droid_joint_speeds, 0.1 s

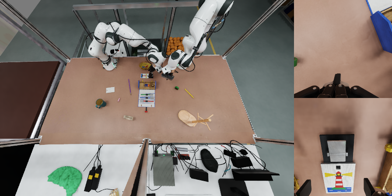R joints 75 43 0 -86 -6 103 -10, 167 37 56, -1 -43 -90, 100 -4 1, 89. L joints -38 -11 -4 -154 1 142 -16, 298 259 137, 0 0 -100, -45 -89 0, 0. Camera 859 38 1039, -33 -2 -94, 0 100 -2

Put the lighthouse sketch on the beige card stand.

[0.00, 0.00, 0.00, 0.01, 0.00, -0.01, 0.00, 0.00, 0.00, 0.00, 0.00, 0.00, 0.00, 0.00, 0.00, 1.00]
